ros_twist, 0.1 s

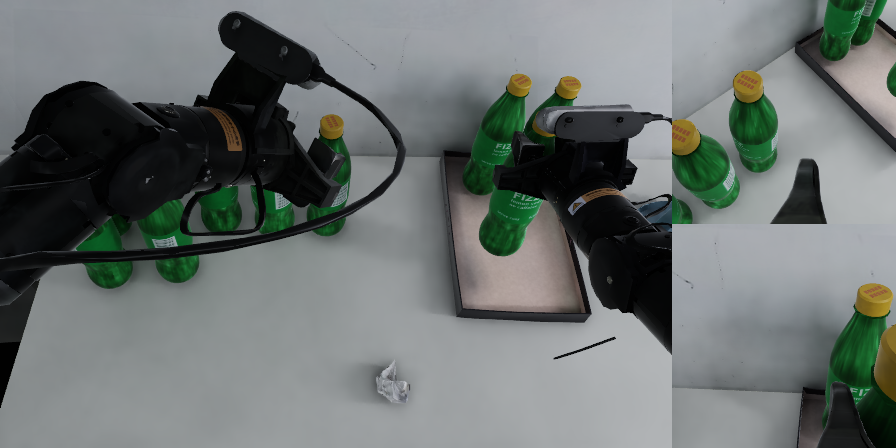R 425 -275 257, 94 4 -35, 5 -100 0, 38. L 344 -14 335, 57 -51 -65, -67 -74 0, 53. Camera 2 -8 721, 56 -6 -83, -4 -100 5

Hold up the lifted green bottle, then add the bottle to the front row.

right_twist: {linear: {x: -0.173, y: 0.203, z: 0.002}, angular: {x: 0.03, y: 0.05, z: 0.59}}
right_gripper: {position: 0.000}
left_twist: {linear: {x: -0.128, y: 0.024, z: 0.049}, angular: {x: -0.03, y: 0.04, z: -0.17}}
left_gripper: {position: 0.053}
